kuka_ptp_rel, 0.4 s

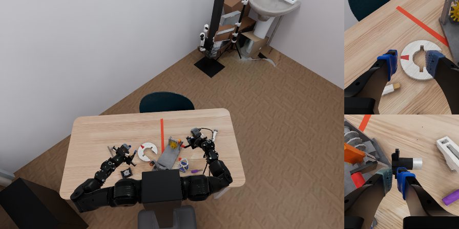R joints 23 45 -28 74 55 18 -32, 346 -180 115, 49 42 -76, 41 -88 -22, 8. L joints -4 -70 36 99 -45 -13 -8, 289 173 189, 69 -55 -47, -67 -73 -13, 38. Camera -162 -38 1334, 50 -3 -86, -8 -100 -1

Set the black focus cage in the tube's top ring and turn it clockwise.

R: PTP_REL {A1 -9.09, A2 7.49, A3 2.23, A4 11.46, A5 -7.68, A6 3.13, A7 13.55}
R: GRIP(0.0)
L: PTP_REL {A1 7.50, A2 2.88, A3 1.28, A4 2.21, A5 11.05, A6 9.46, A7 -18.30}
L: GRIP(37.5)
